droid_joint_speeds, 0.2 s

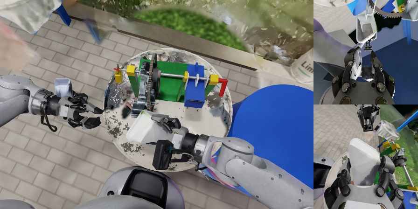R joints 5 -30 -10 -129 -40 -17 4, 307 37 253, 10 94 -32, 90 5 44, 84. L joints 69 4 -55 -112 -103 30 -61, 296 201 270, 4 -99 -17, 84 -6 54, 27. Camera 233 -4 805, 27 8 -96, 28 -96 0

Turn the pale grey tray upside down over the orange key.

[-0.05, -0.05, 0.19, 0.12, 0.31, -0.47, 0.74, 0.65, 0.00, 0.02, 0.00, -0.01, -0.01, -0.01, 0.00, 0.77]
